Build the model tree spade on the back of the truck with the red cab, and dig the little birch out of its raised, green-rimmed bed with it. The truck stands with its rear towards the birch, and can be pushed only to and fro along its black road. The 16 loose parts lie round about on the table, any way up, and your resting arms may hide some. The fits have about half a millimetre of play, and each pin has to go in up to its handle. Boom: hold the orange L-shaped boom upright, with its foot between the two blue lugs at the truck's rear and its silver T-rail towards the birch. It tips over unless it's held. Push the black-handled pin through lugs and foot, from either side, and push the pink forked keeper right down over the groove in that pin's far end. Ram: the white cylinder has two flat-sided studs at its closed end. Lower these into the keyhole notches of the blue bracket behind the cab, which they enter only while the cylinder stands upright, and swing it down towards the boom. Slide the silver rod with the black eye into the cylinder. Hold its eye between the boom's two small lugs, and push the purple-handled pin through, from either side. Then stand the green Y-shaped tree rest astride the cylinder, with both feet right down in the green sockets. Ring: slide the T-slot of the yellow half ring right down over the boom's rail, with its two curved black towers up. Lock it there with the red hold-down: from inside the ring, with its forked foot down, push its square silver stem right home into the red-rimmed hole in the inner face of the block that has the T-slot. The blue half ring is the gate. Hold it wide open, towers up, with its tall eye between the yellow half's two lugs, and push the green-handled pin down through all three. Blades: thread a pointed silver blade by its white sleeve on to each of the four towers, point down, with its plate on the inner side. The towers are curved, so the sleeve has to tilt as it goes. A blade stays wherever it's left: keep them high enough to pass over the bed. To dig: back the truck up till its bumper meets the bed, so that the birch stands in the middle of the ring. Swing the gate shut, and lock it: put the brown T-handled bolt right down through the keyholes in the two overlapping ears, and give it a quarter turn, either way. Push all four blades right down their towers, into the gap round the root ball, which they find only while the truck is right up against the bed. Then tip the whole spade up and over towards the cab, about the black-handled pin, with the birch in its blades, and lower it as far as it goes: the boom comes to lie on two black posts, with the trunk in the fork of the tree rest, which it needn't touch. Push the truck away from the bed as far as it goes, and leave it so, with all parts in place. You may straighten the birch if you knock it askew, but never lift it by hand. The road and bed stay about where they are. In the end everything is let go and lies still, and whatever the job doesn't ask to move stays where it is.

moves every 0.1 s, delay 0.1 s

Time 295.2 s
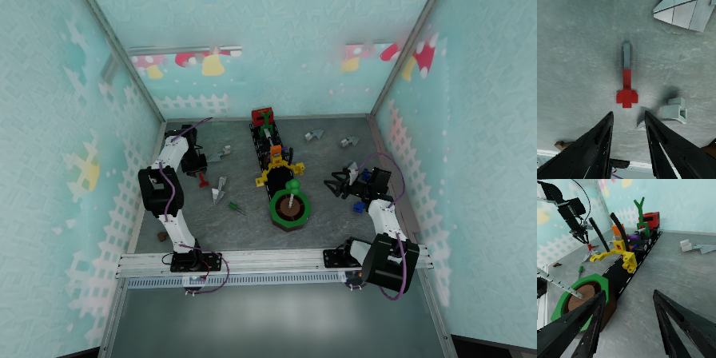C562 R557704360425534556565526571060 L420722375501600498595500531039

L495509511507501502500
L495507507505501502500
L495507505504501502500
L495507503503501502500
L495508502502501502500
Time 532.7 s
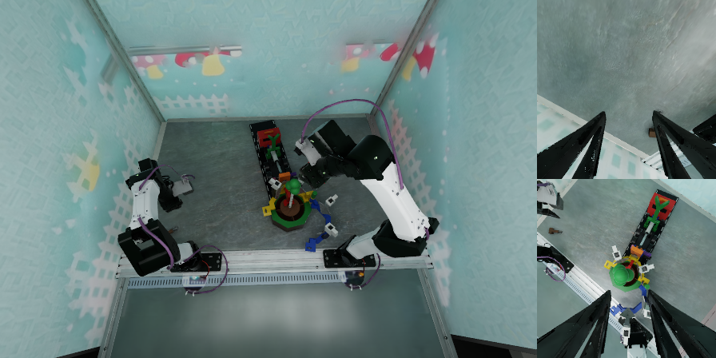C562 R527655336466588533575504566046 L401717341500599515555512417059

R486495504501497505500 L498499499
R486495504501497505500
R487495504501498505500
R489495503502498504500
R493495502502499503500
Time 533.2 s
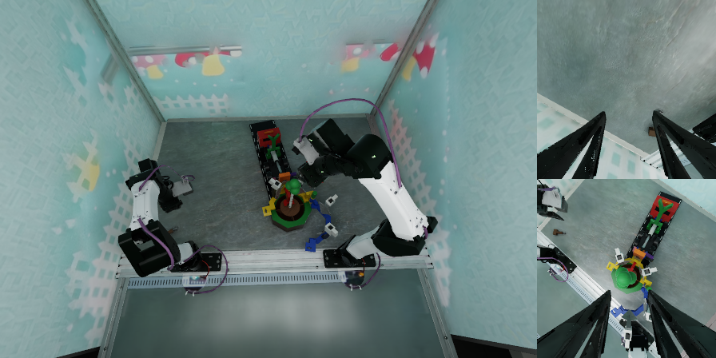C562 R524655337463587532574506567046 L401717340499599515555513418059

R493497496503494500500 L495501485496500503500
R491498492504489499500 L490502471492500506500
R490498489504485497500 L488503460488500507500
R489500487506481496505 L488504453486501508500
R489501485506478495505 L489505451484502507500
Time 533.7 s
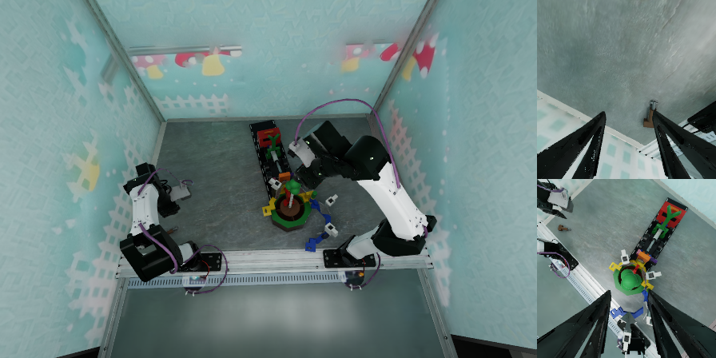C562 R522654335461586531568505573046 L398717335495599511556512418059

R491502487505482496500 L492505461487502505500
R492503486505480495500 L494505466488502504500
R492505484506479494500 L495507469489502504500
R491507480506475493500 L496510474490502503500
R492510478506473493500 L497510479492502502500
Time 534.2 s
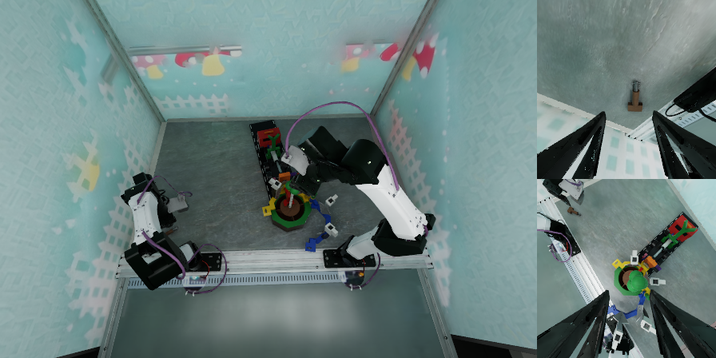C562 R518654331458587527549496587051 L395719322489599498555504416059

R494511478507473493505 L498506489495502501500
R496510478507473493505 L499504494497501501500
R496509476507472493505 L499502497
R497509477507472494500 L499501498
R499512476507472493500
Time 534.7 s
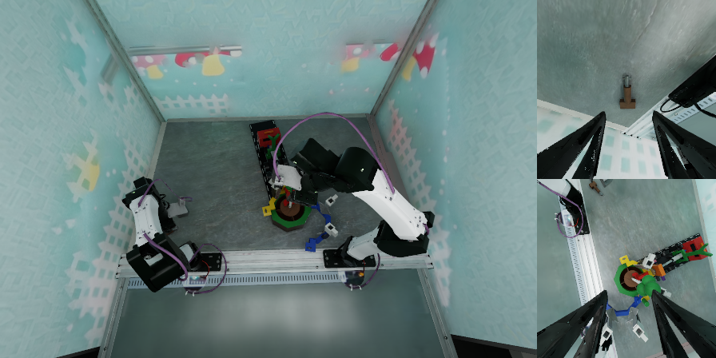C562 R514658323458589519514485598056 L395721317487599492554500416059

R500514476507472493500
R501513476507472493500
R503514477507472493500
R504516477507472493506
R506517477506472492506
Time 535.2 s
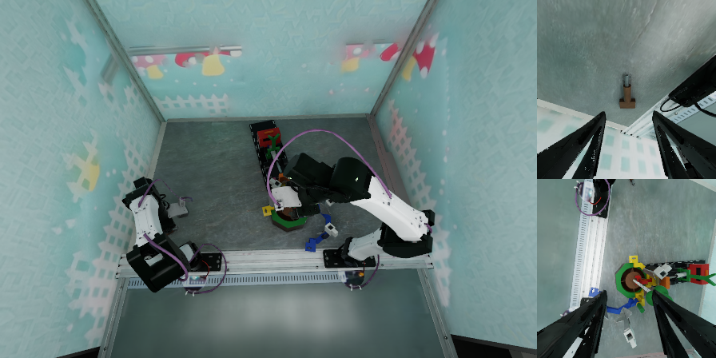C562 R513663314461591512479478595058 L395721316487599492554500416059

R507518477506472492506
R508519478506473492500
R511522478506473492500
R513523479506473492500
R515523481506473491500
